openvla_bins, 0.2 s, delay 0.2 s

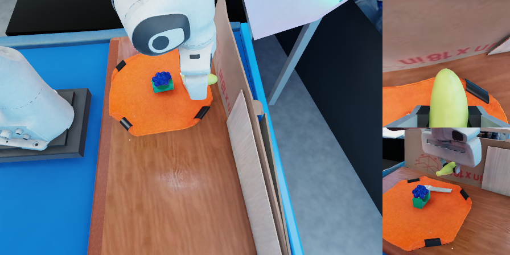R 27 -132 680, 12 48 87, -5 88 -47, 32. Camera 631, 1 -46 -89

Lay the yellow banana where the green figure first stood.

126 164 113 128 128 128 93
